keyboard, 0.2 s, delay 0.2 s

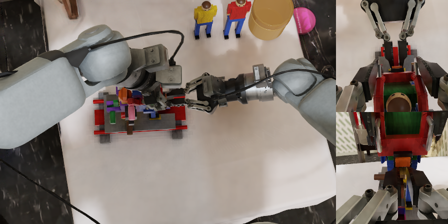R -9 1211 331, -97 24 -7, -7 -1 100, 12. L 1 1158 331, 36 93 4, 7 2 -100, 49. Camera 1359, 0 97 24, 100 0 0

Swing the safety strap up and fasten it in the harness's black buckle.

R> d2 f4 s1 x12 L> x44
